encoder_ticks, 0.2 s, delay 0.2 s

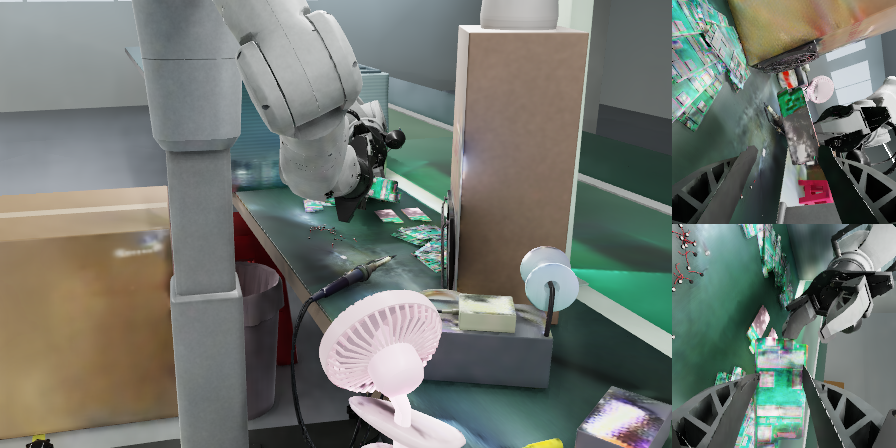R joints -64 -41 -2 -107 -49 17 -10, 282 61 109, 51 78 -37, 27 26 93, 38. L joints 52 -44 -8 -54 -73 27 -79, 312 130 107, -16 -96 -24, -36 -17 92, 53. Camera -35 -1157 450, 20 93 -31, 98 -21 0
1314,1579,2026,830,1491,2245,1938,38,2643,1553,1952,1430,1219,2353,1154,53

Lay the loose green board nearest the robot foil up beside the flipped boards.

1275,1550,2022,939,1432,2205,1708,27,2709,1568,1944,1384,1065,2435,1172,53
